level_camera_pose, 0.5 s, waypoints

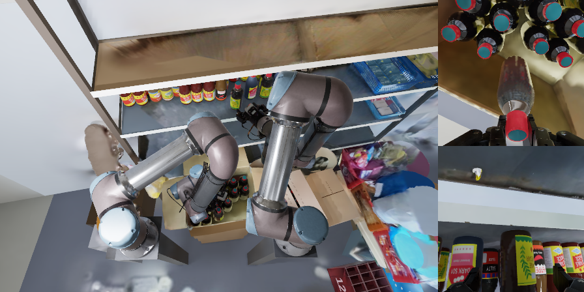R 131 905 745, -40 38 83, -90 -1 -43, 87. L -6 1293 336, 33 87 -38, 76 0 65, 28. Camera 980, 0 87 50, 100 0 0
R533726436460538583410499457087 L498823334533587462576500565028

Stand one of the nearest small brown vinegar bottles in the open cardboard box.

R527726447460538583410499457087 L498842334533587462576499565000
